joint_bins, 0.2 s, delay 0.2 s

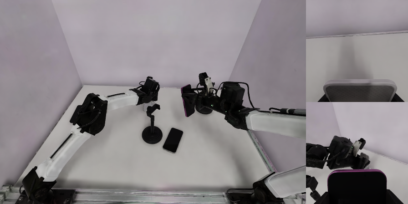R joints 26 79 43 27 -19 4, 368 -161 261, 69 70 -15, 69 -71 -14, 71. L joints -40 153 133 -15 -30 -20, 580 26 93, 86 -6 -51, -8 -100 -1, 65. Camera -171 3 672, 75 0 -66, 1 -100 2

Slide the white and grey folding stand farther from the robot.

128 128 128 128 128 128 79 128 129 128 129 128 128 64
